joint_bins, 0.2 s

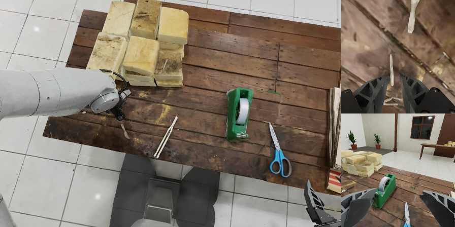R joints -130 -76 162 -126 32 26 71, 260 -396 254, 88 39 -26, 41 -91 3, 79. L joints 150 69 -102 -100 -25 0 -28, 404 245 14, 8 8 -99, -69 72 0, 17. Camera 247 -2 763, 22 4 -98, 19 -98 0

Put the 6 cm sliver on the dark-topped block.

128 128 128 128 128 128 128 255 130 128 128 129 128 128 129 40
